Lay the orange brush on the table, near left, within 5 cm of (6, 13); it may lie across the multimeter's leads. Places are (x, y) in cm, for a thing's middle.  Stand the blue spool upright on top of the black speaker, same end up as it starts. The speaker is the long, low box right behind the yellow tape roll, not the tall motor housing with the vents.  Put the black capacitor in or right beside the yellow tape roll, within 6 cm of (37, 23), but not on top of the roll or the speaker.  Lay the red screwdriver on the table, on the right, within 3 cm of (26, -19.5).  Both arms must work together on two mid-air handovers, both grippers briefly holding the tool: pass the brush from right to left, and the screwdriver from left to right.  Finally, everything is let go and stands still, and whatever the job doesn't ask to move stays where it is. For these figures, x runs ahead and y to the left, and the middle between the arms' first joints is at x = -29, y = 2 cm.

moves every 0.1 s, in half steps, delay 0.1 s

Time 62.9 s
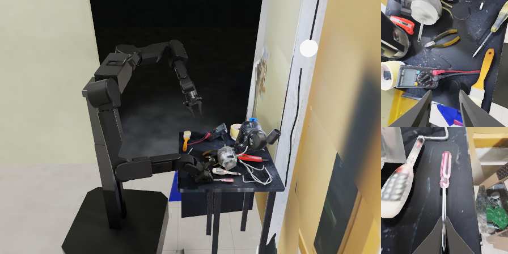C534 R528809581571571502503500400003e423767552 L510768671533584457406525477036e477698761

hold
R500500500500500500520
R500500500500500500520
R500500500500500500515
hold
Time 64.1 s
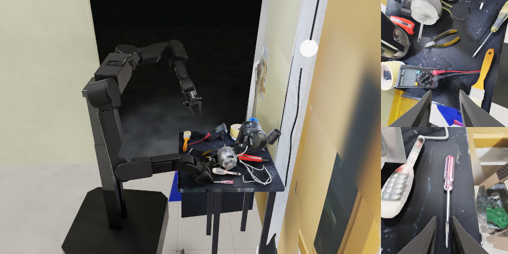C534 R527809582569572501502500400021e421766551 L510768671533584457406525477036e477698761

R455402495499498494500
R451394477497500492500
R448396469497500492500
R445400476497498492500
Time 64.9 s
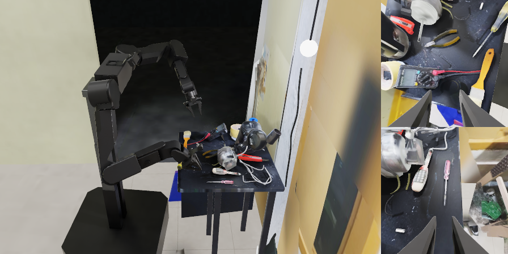C534 R512787580570572503504501400021e411762542 L510768671533584457406525477036e477698761

R503488488
R503488490
R501490490
R501492492
R501496494
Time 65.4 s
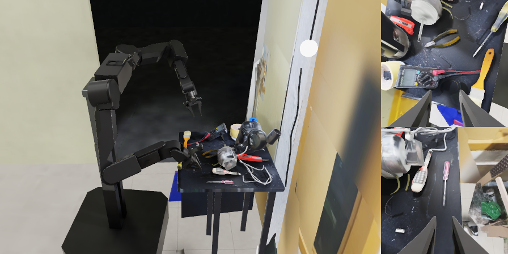C534 R512786579570571502503500400021e411762542 L510768671533584457406525477036e477698761

hold
hold
hold
hold
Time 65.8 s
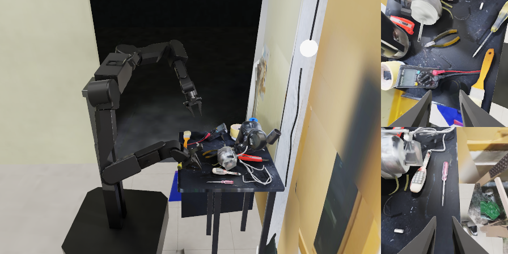C534 R512786579570571502503500400021e411762542 L510768671533584457406525477036e477698761

hold
hold
hold
hold
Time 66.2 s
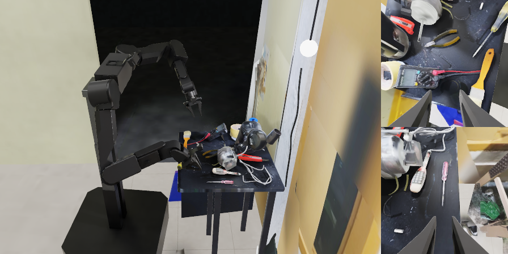C534 R512786579570571502503500400021e411762542 L510768671533584457406525477036e477698761

hold
hold
hold
hold
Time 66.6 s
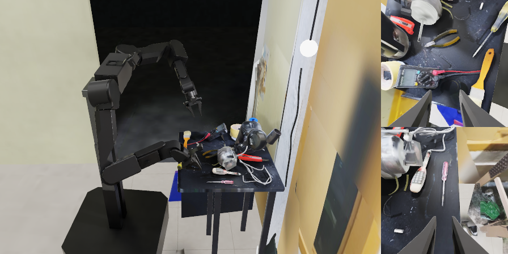C534 R512786579570571502503500400021e411762542 L510768671533584457406525477036e477698761

done
